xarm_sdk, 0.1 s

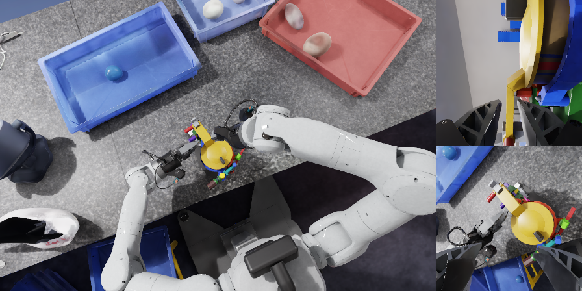R 392 -38 394, 30 32 -90, -49 -76 -43, 64. L 472 37 214, 20 -98 0, 0 0 -100, 18. Camera 191 77 1257, 22 -10 -97, -41 -91 0
right.set_servo_cartesian([391.8, -37.9, 393.5, -154.6, -4.1, -34.9])
right.set_gripper_position(691)
left.set_servo_cartesian([471.6, 36.6, 214.3, -90.2, 0.1, -168.4])
left.set_gripper_position(193)

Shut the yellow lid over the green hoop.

right.set_servo_cartesian([391.8, -37.8, 393.6, -154.6, -4.1, -34.8])
right.set_gripper_position(680)
left.set_servo_cartesian([470.6, 43.7, 213.5, -90.4, 0.3, -168.5])
left.set_gripper_position(182)
